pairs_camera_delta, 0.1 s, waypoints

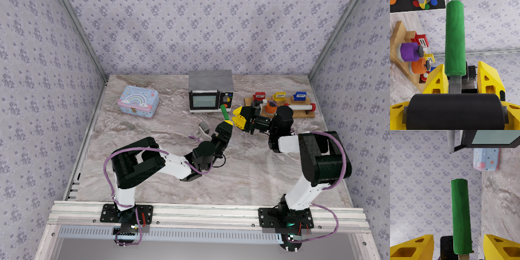R 163 -57 886, -93 -29 24, 5 53 85, 40. L 130 -8 864, 54 -72 43, 2 -50 -87, 63. Camera 906, -2 -53 -85

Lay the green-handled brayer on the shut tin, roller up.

R: position x=+23 y=+4 z=-8 rotation rx=+0.6 ry=+1.9 rz=+3.1 grip=+1 | L: position x=-48 y=-3 z=+1 rotation rx=+1.8 ry=-7.5 rz=+2.8 grip=-12
